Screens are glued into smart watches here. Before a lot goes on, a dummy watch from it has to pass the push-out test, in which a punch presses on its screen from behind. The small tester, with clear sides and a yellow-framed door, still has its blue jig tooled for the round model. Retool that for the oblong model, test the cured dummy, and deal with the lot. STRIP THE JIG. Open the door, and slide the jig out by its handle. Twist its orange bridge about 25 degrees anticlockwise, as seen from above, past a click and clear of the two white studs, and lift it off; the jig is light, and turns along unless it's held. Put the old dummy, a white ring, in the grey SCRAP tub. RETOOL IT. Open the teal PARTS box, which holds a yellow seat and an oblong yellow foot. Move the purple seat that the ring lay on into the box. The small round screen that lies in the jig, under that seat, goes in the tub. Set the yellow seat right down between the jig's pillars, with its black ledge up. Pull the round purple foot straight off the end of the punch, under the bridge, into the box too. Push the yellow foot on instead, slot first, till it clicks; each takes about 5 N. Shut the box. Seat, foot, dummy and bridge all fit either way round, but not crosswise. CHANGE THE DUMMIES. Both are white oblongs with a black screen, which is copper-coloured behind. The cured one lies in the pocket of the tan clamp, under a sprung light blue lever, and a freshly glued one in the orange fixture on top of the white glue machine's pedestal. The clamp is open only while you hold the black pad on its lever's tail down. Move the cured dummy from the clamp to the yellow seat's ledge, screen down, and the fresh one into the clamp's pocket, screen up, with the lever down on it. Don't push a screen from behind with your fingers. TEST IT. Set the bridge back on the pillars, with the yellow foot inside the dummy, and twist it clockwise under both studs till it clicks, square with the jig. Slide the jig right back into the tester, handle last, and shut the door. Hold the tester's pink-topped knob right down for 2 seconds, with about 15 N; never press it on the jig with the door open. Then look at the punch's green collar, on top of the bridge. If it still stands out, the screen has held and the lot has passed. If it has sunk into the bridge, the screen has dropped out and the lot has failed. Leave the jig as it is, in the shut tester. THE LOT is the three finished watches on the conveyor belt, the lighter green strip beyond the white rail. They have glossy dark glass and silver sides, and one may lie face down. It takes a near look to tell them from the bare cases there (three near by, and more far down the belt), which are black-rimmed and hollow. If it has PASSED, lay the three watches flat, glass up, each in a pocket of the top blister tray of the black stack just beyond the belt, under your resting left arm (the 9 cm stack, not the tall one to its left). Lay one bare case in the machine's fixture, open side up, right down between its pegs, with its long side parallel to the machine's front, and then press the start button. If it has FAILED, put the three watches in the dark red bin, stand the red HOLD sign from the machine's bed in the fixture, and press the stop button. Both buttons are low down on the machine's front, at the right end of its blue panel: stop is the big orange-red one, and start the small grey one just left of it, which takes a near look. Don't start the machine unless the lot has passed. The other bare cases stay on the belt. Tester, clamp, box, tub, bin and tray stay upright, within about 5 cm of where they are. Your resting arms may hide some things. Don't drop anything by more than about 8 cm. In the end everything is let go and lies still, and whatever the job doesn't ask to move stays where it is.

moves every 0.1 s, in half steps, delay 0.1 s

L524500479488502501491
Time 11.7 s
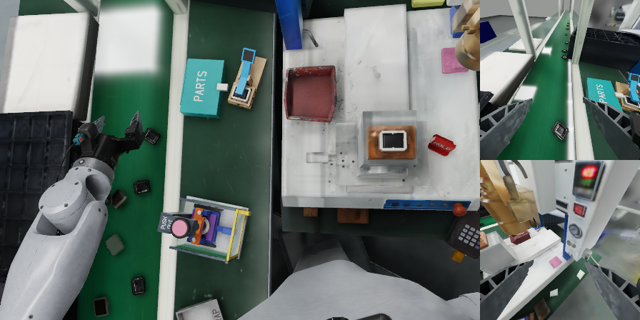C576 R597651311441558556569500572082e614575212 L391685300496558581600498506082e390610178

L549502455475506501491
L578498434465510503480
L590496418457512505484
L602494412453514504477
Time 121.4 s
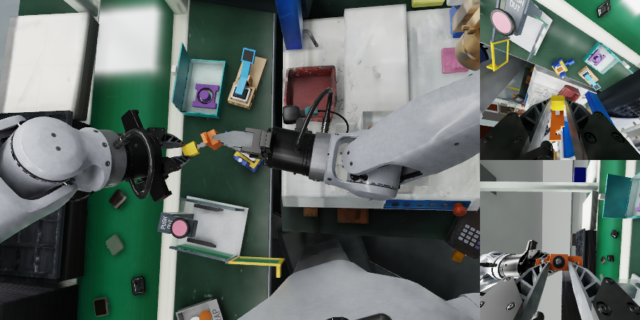C576 R454650277402500519500600500028e572601288 L444650273538591517460499592021e403529217

L506500501
L506498501
L505500503
L505500503
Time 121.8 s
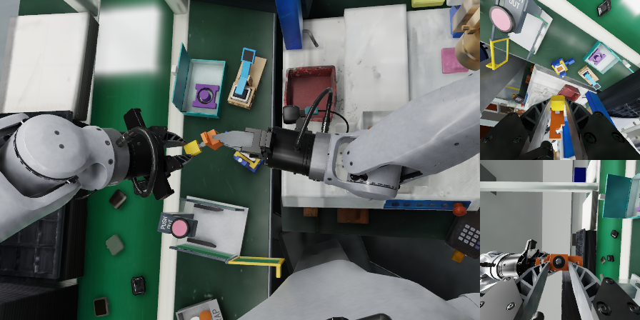C576 R454650277402500519500600500028e572601288 L446650273538591517460499592021e404529218

L505502503
L505504503
L511502505
L514500507
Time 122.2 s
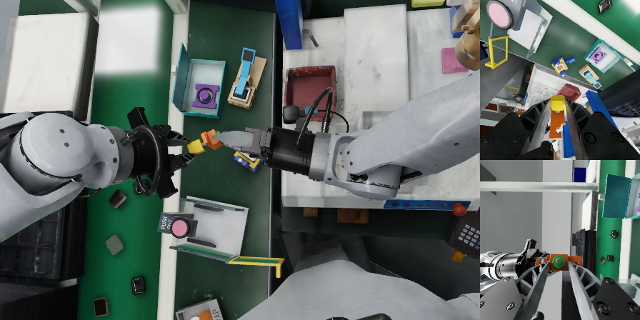C576 R454650277402500519500600500028e572601288 L447651274538591517460499592021e404529219

L519498507
L518498509
L513498504
L506500501
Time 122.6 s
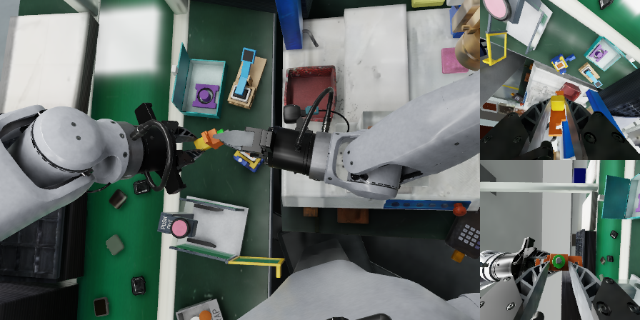C576 R454650278402500520500600500028e572601288 L450651275537591517460499591021e405529221

L506498501
L504498500
L504498500
L504498500
L504498502
L504498502
L504498502
L504498502
L504498502
L504498502
L504498502
L504498502500500500514
L504498502500500500514
L496482498500500500510
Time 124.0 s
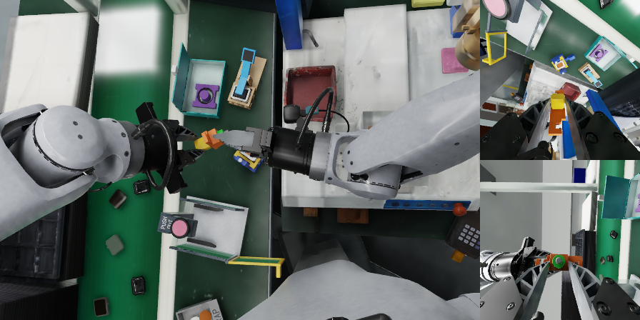C576 R454650277402500519500600500028e572601288 L451650276538591518460499592033e405528219

R503502504 L482470491
R503502504 L459442497497472505500
L438420503495444511500
L421442528492424512500
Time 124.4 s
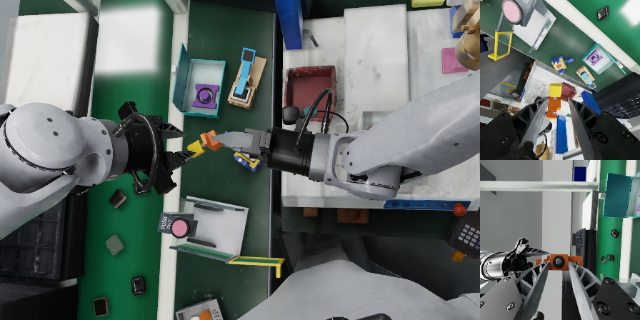C576 R454650277402500519500600500028e572601288 L445642275533592520447501585033e406525214

L410476551491412513500
L413524562485412513500e532494565
L425556570484412510500e535510609
L435582568480412508500
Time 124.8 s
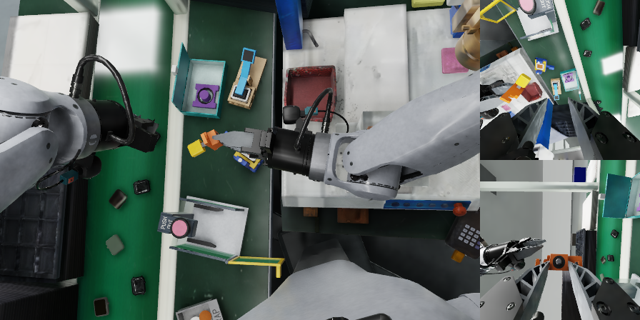C576 R454650277402500519500600500028e572601288 L429640287511596527406501534033e412522215

L447590565479412503500
L458596566479412498500
L463600569479410496500
L470604570481410493500
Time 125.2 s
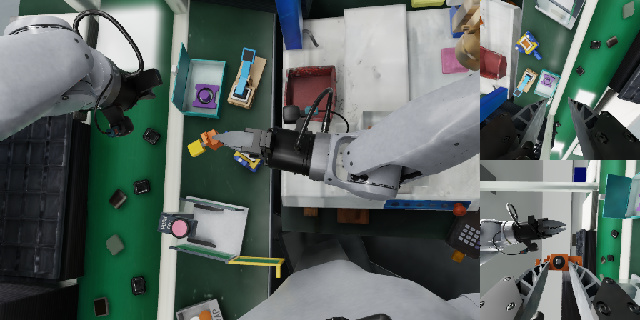C576 R454650277402500519500600500028e572601288 L418657301496599514407501465033e417534240

L476606571484412492500
L486606573487410489500
L498606575489410486500
L507590562493426487500
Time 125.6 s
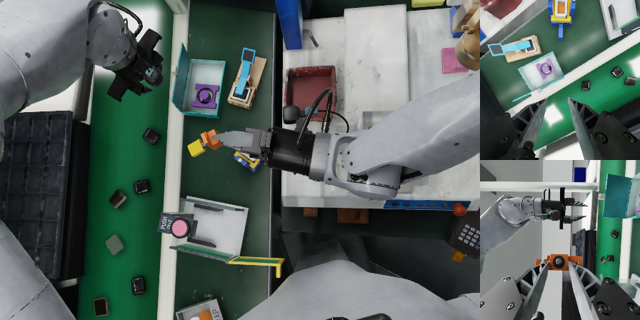C576 R454650277402500519500600500028e572601288 L414680318501600499459500409033e421562258

L515574550496442489500
L512540526499470493500
L503514508501494498500
hold
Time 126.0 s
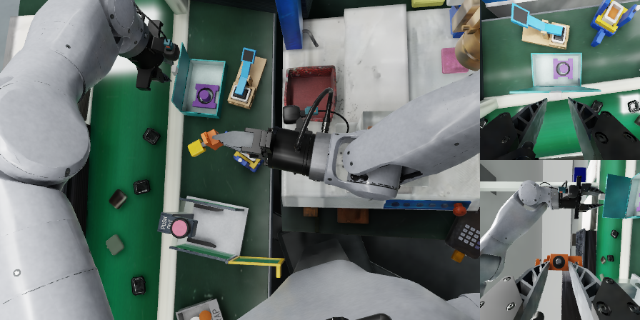C576 R454650277402500519500600500028e572601288 L416690324506600499484499401033e423581262

hold
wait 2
L514504498
L531508496
L559520489
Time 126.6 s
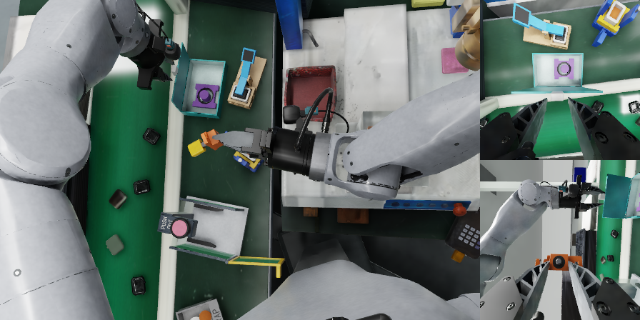C576 R454650277402500519500600500028e572601288 L419690324505600499484500401033e424581262

L579530486
L580550484
L570566486
L544568488
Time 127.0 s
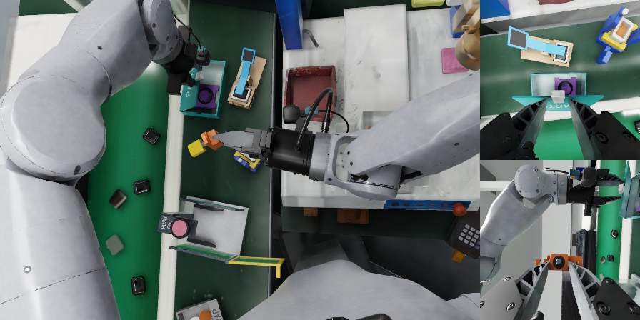C576 R454650277402500519500600500028e572601288 L433699322505600499484500401033e429584263

L528560494
L513540497
L508526497
L502514501
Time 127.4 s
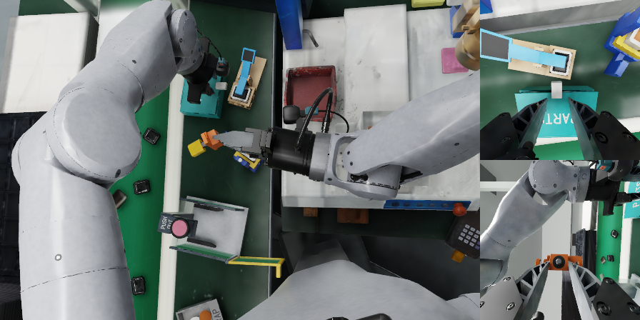C576 R454650277402500519500600500028e572601288 L436708321505600499484500401033e432592263

L501510498
L501508498
L500506500
hold
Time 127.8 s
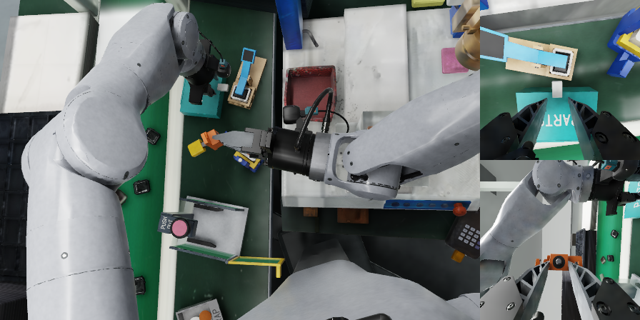C576 R454650277402500519500600500028e572601288 L436709321506600499484500401033e433594263

hold
hold
hold
R508500493515490487490 L502482496500494500500
R517498484530482475490 L504462493500486500500
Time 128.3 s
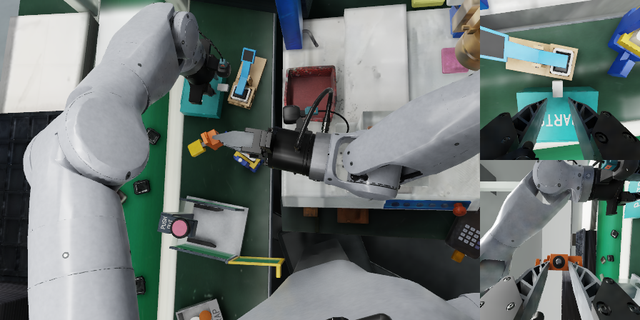C576 R455651276401503516504600504028e572596289 L437709321505600499485500401033e432592263

R525490481547474463490 L504466482501452503500
R530488475558468455490 L508482470500420504500
R530492486561466454490 L516494454496412503500
R524500487561464454490 L517496457497410501500
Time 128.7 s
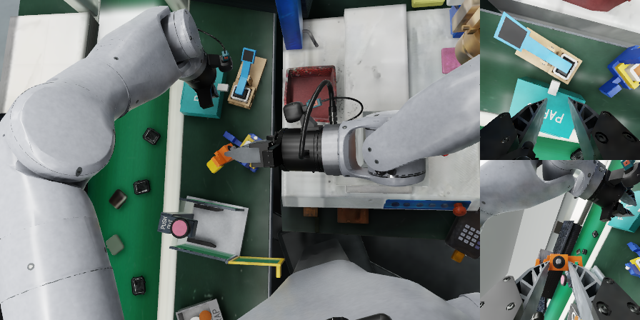C576 R461652271404527503526589538028e572581291 L438705316502600501528500404033e427585262

R511530501561464454490 L516496459497412501500
R500556509561462454490 L517498457496412500500
R488588523559462454490 L520500456496410500500
R479608534556464454490 L518500455494410499500e464512478
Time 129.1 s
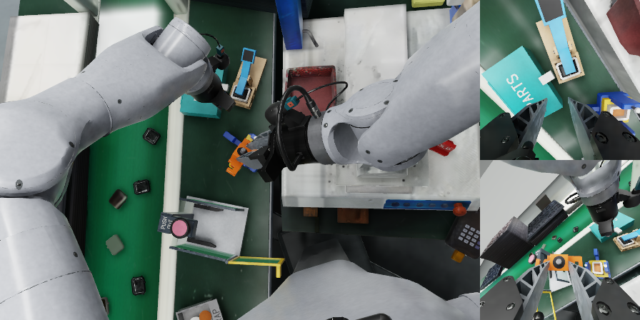C576 R463661273419559499536551578028e557563294 L440705309498600500582501442033e417586258

R474616534554466455490 L519498453495408497500e473502482
R472618529553464457490 L514498453495402502500
R477600515538474470490 L513498451491398500500
R485586504521484481490 L514498449492400498500
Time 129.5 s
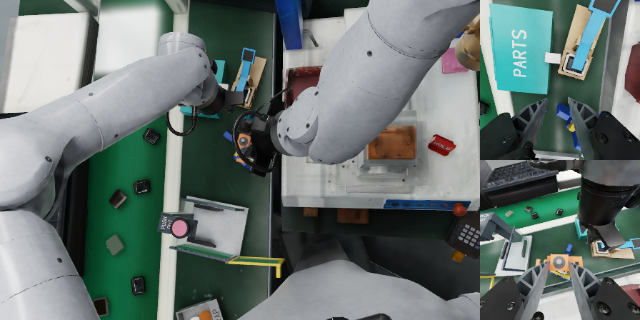C576 R459684282440579510526507596028e529564295 L444705301500600497600500506033e411588254

R497566496507492490490 L513498455495410497500
R500548496 L515498456496412496500
R499524497 L513500464496426496500e460538451
R499508497 L510500471497442496500e462544450
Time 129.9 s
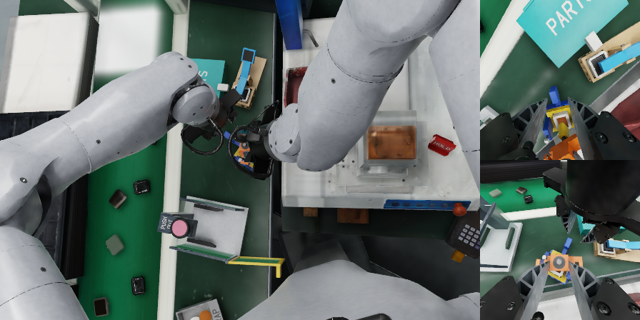C576 R458696282444582512521500598028e520572293 L446705292504600495574501567033e405591248

L511500483500468496500
L506498492500494496500
hold
hold
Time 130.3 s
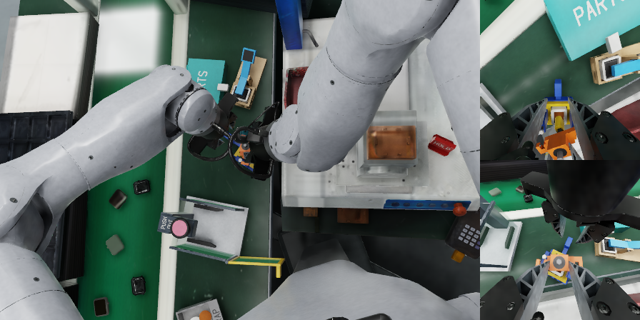C576 R458696282444582512521500598028e520572293 L448705289507600495560500580033e401597243

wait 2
R498504499 L502518501
R499508497500498500490 L502540501
R499510497 L501546498
R501512498 L499542497e513550488
